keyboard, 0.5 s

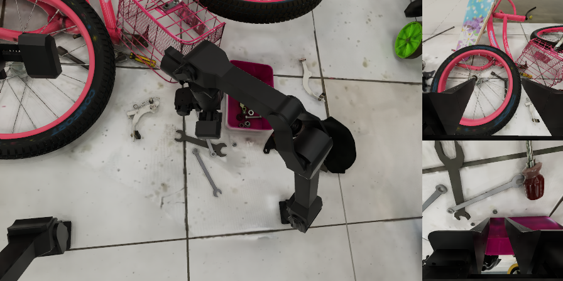R 151 644 232, 37 93 -2, 7 -1 100, 27. L -254 430 253, -5 67 74, 100 -1 7, 86. Camera 702, 21 95 22, 98 -21 0

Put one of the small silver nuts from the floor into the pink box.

R> d15 f23 s2 q3
